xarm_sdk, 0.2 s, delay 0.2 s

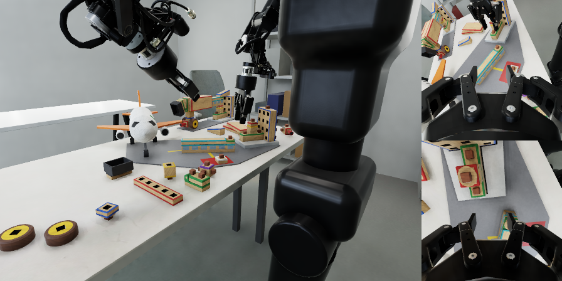R 341 -146 110, 9 7 -99, -78 62 -3, 56. L 318 142 234, 14 -81 -57, -92 10 -37, 50. Camera -131 587 296, 62 -73 -29, -77 -64 0
right.set_servo_cartesian([341.5, -146.3, 109.9, -178.3, 6.2, -128.4])
right.set_gripper_position(538)
left.set_servo_cartesian([317.5, 141.9, 233.6, -147.1, -47.4, -121.4])
left.set_gripper_position(484)

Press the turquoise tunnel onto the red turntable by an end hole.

right.set_servo_cartesian([339.8, -103.1, 89.5, -179.1, 7.6, -133.5])
right.set_gripper_position(554)
left.set_servo_cartesian([317.4, 141.6, 233.5, -147.2, -47.3, -121.4])
left.set_gripper_position(501)
